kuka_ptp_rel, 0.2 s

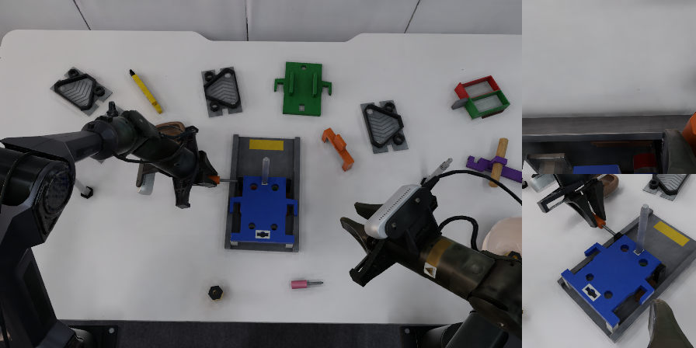R joints 45 41 -23 -7 22 8, 180 -143 250, 56 58 -59, 68 -73 -5, 26. L joints -15 119 -62 -51 40 -62, 325 103 50, -3 -51 -86, 100 -5 -1, 16. Camera -1 1 858, 38 0 -92, -1 -100 0

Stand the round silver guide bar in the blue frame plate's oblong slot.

R: GRIP(25.9)
L: PTP_REL {A1 -1.14, A2 0.29, A3 -0.73, A4 0.04, A5 -0.23, A6 -1.21}
L: GRIP(11.6)
